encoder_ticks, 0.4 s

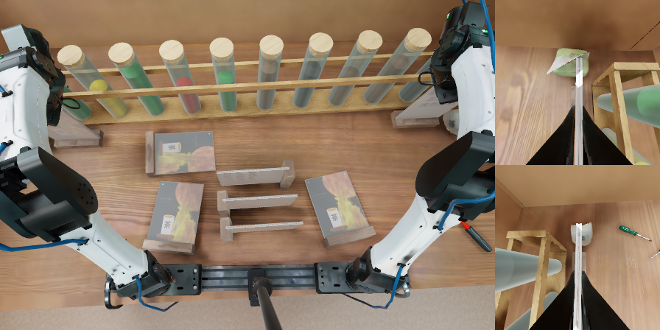R joints -17 123 115 -63 34 65, 433 -487 199, 9 -62 -78, -100 -5 -8, 6. L joints 22 119 107 -60 -36 -63, 388 522 193, 1 63 -78, 100 3 3, 6. Camera 62 27 786, 31 -1 -95, -2 -100 0
1860,3449,3358,1336,2440,2784,6,2297,3398,3266,1361,1644,1332,6

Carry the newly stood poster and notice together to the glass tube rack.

1854,3479,3351,1348,2445,2775,0,2298,3427,3263,1366,1640,1329,0
